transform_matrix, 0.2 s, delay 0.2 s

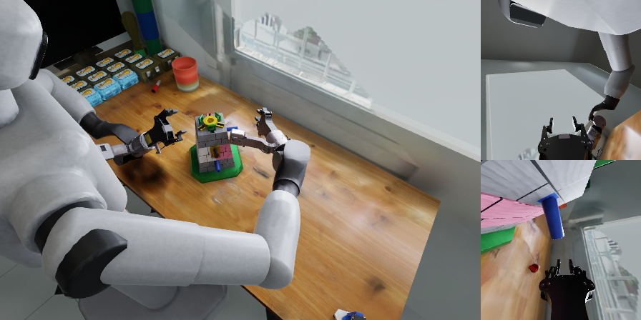R 590 -27 131, 49 85 -18, 29 3 96, 22. L 296 23 264, 42 -63 65, -26 -77 -58, 51. Camera 49 -447 735, 45 43 -78, 69 -73 0
right matrix: -0.822 0.291 0.489 0.590 0.519 0.030 0.855 -0.027 0.234 0.956 -0.175 0.131; gripper: 0.022
left matrix: -0.868 -0.262 0.421 0.296 -0.074 -0.771 -0.633 0.023 0.490 -0.581 0.650 0.264; gripper: 0.051

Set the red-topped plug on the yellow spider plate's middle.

right matrix: -0.900 0.141 0.413 0.592 0.436 0.286 0.853 -0.026 0.002 0.948 -0.319 0.115; gripper: 0.023
left matrix: -0.676 -0.355 0.646 0.314 -0.084 -0.834 -0.546 0.057 0.732 -0.423 0.533 0.225; gripper: 0.052
